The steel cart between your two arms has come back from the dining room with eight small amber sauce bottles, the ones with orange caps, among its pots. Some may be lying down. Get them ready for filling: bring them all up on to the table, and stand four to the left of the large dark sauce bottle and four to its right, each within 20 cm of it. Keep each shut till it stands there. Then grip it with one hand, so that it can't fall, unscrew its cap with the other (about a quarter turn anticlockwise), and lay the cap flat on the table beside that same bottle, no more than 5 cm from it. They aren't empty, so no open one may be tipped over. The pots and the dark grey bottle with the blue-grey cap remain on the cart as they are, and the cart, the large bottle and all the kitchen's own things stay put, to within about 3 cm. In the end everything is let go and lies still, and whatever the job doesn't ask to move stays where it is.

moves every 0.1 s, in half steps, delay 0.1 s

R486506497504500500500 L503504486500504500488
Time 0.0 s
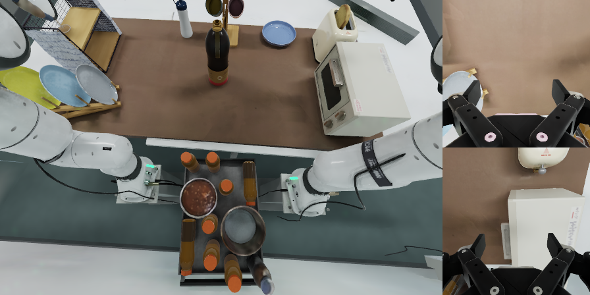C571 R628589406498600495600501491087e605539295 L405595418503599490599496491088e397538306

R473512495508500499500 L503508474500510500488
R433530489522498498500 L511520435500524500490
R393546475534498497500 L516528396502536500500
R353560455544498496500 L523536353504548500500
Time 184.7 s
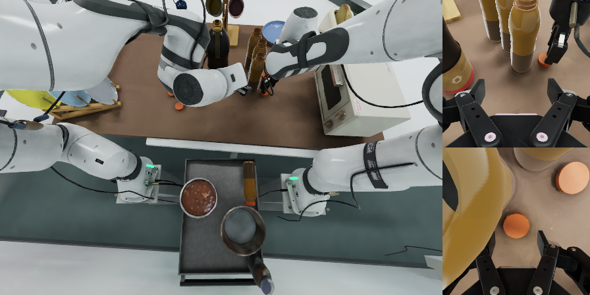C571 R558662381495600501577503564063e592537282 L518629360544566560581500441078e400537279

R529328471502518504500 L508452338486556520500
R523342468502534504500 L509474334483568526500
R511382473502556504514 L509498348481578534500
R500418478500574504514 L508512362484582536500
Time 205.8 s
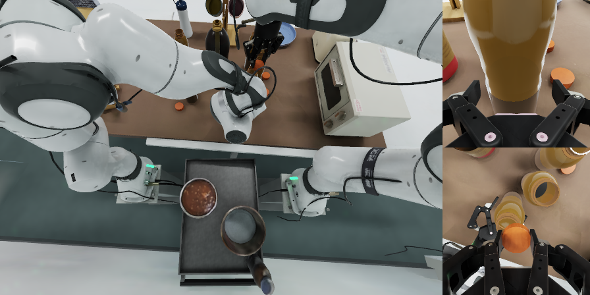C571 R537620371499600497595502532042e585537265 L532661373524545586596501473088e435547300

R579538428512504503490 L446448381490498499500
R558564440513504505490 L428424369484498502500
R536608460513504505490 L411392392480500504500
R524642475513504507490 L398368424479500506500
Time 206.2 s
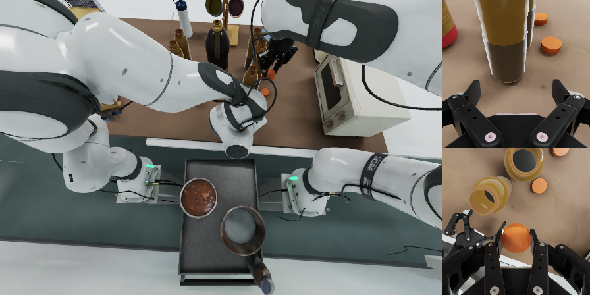C571 R546627364499600498595502532042e584538255 L528662352521555581597501474088e428544295

R516666484511504509490 L404374462484502504500
R511678489509504509490 L414390487488502501500
R499676494507504507490 L432424501494502499500
R492672501505504508490 L448454507
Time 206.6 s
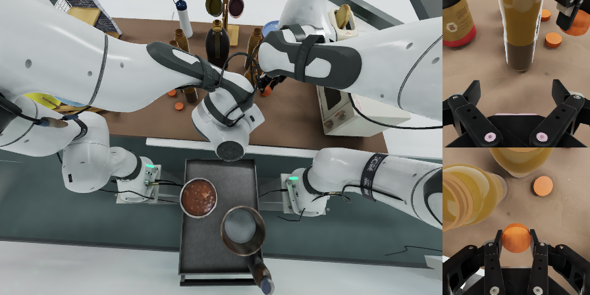C571 R548651362497600503594501533042e584538258 L520648346520562576597501474088e414538291

R488642505501506506490 L463470512
R493614509501508506490 L471476513
R501580510500508504490 L475474515
R505556510502506502490 L475474515
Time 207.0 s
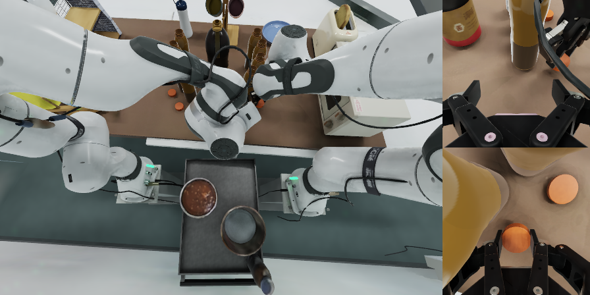C571 R545670362494600502594505533042e585537271 L518648346520563575596501474088e409537290

R511534507504506500490 L477472512
R511516505504506498490 L483472508
R513506505506508497490 L488476503
R513502505506508497490 L494484499
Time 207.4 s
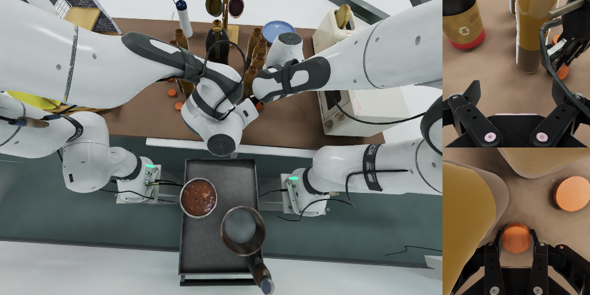C571 R544674363494600501594506533042e586537277 L515645348520562576596501474088e406537290

R513502505506508497490 L500494498
R515502507506506497490 L502502498
R515502505506506497490 L506506499
R514502501 L506506499
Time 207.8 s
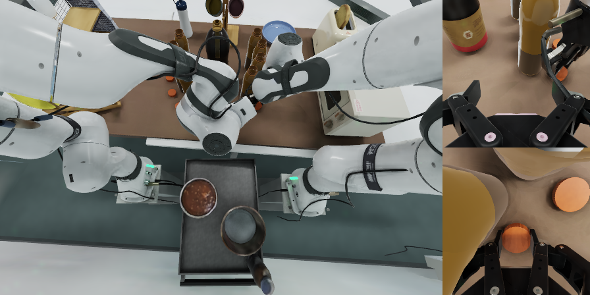C571 R545674364494600503595505531042e586537278 L514644348521562576596500473088e404536289

R512502497 L506506499
R508498497 L506506499
R506496497 L506506499
R506496497 L506506499
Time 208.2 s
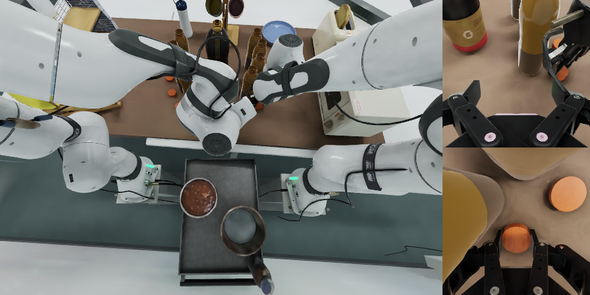C571 R545674364494600504595505530042e586537277 L514644348521562576596500474088e404536289

R506496497 L506506499
R506496497 L506506499
R506496497 L506504499
R504496498 L508502499
L508500499
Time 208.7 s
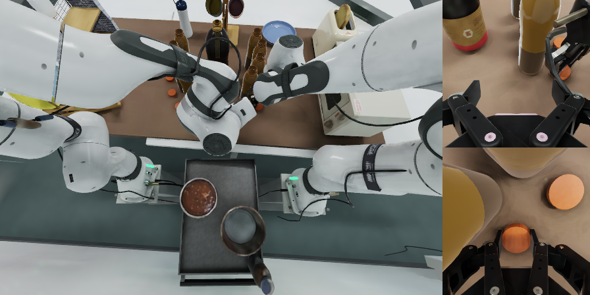C571 R546674363495600504595504530042e586537276 L514645348520562576596501474088e404537289

R496498500 L508498499
R496498500 L504498500
R494500501
R494500501
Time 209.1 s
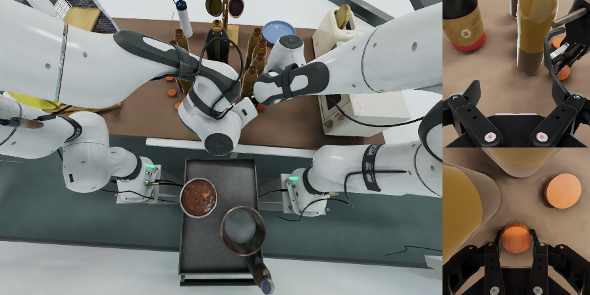C571 R547674363495600505595503530042e585537276 L515644348521562575596500473088e405537289

R494500501
R494500501
R494500501
R496500500
R496500500498500502520
R496500500498500502520
R496500500498500502520
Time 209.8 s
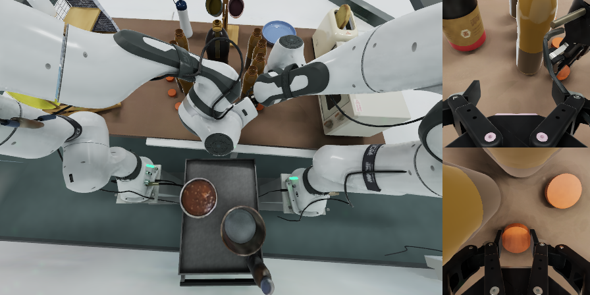C571 R547674363495600505595503530049e585537276 L515644347521562575596500473088e405537289

R496500500498500502513
R496500500
R496500500
R496500500
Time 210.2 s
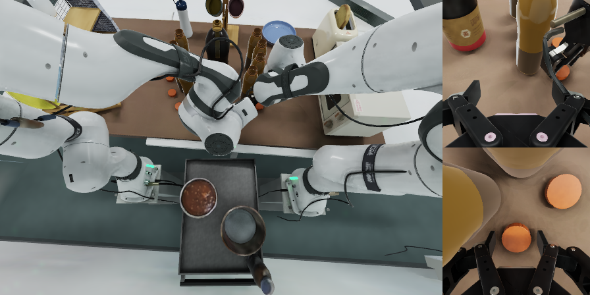C571 R546674363495600505595503530062e585537276 L515644347521562575596500473088e405537289

hold
hold
hold
hold
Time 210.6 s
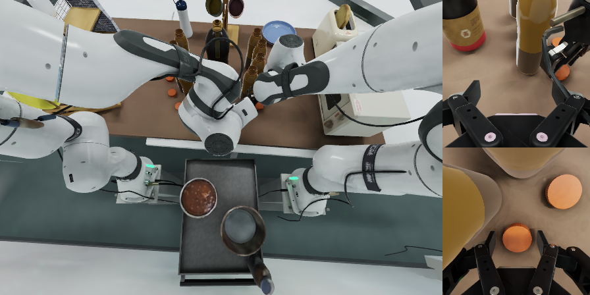C571 R546673363495600504595504530062e585537276 L515644347521562575596500473088e405537289

hold
R500490498
R500476498
R511444493500498500526
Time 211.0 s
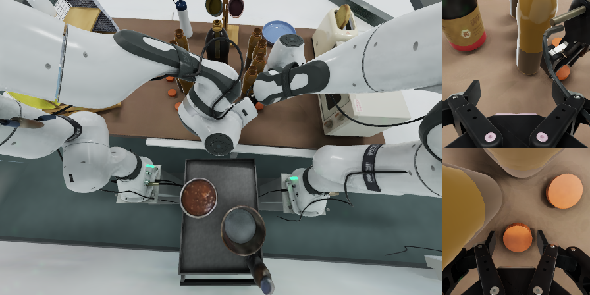C571 R546673363494600503595505530062e586537274 L515644348521562576596500473088e405537289

R525414487502498498526
R554380474506498495524
R577354462509500493512
R586352453511500493500
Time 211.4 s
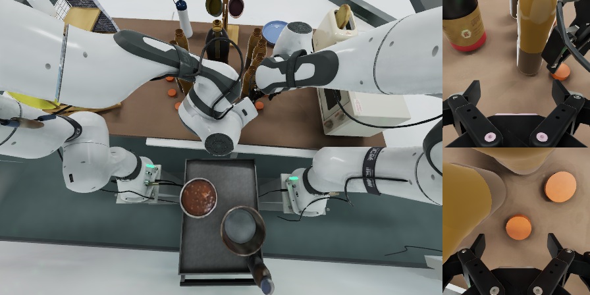C571 R549662361491600499595509531088e586537264 L515644348520562576596500474088e405537289

R585360449511502493500
R572398455511502493500
R558434462509502493500
R544472473507502493500
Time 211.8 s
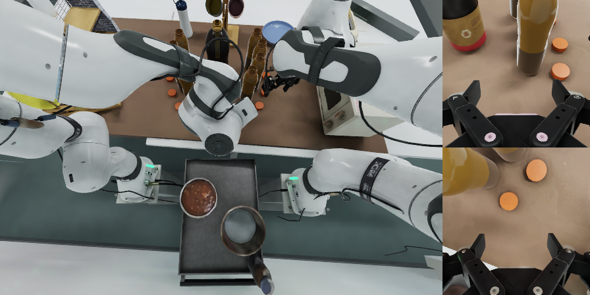C571 R557642356492600501595507532088e585541245 L515644348520562576596500474088e405537289

R532496483505502493500
R527508489506502495500
R523510492504502496500
R523508494506504495500
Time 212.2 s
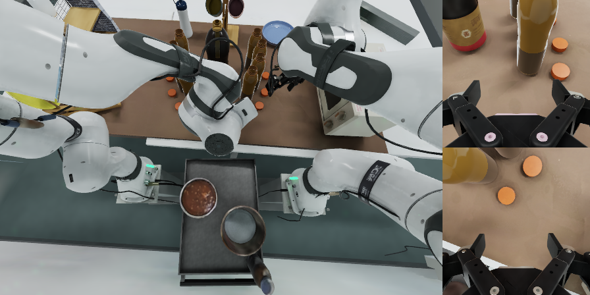C571 R558641355492600502595507532088e585542240 L515644348520562576596500474088e405537289

R521506494506504495500
R520504496506504495500
R516500498506502495500
R512498501506502495500
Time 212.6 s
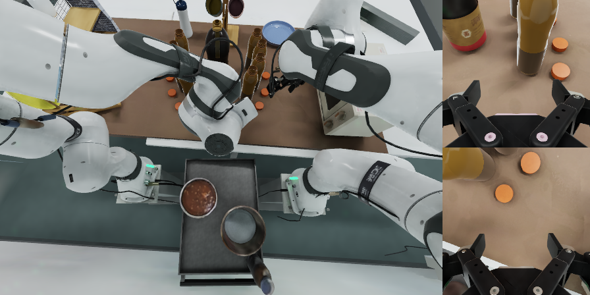C571 R560642354493600502595506531088e585543239 L515645348520562576596500474088e405537289

R508498501
R504498502
hold
hold
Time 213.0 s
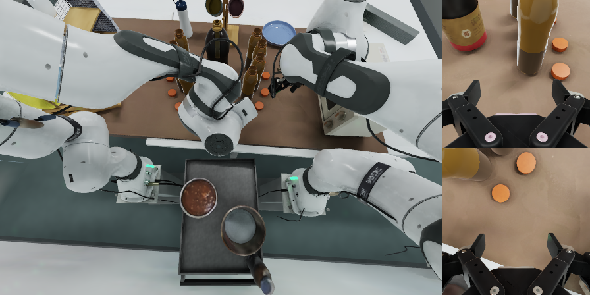C571 R561641354494600505595504531088e585544237 L515645348520562576596500474088e405537289

R498504502
R498502502
R500502504
R500502504
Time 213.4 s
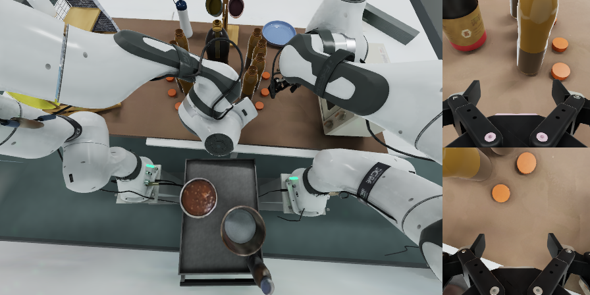C571 R561641353495600505595504531088e585544237 L515645348520562576596500474088e405537289

R500502504
hold
hold
hold
hold
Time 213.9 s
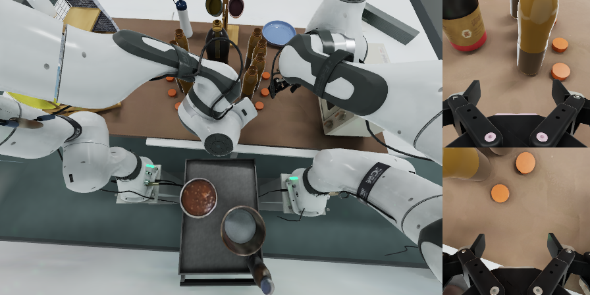C571 R561641354495600505595503530088e584544237 L515644347520562576596500474088e405537289

hold
hold
hold
hold
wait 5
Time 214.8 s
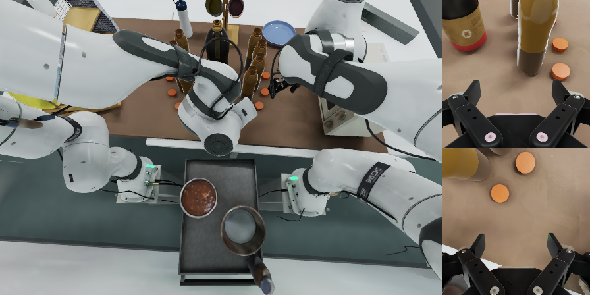C571 R561642354495600504595503531088e585544238 L515644347520562576596500474088e405537289

hold
hold
hold
hold
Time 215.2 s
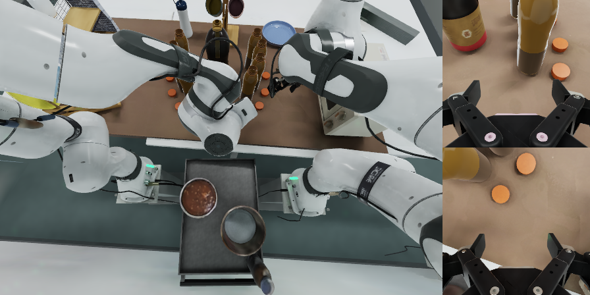C571 R561641354495600504595504531088e585544238 L515644347520562576596500474088e405537289

done
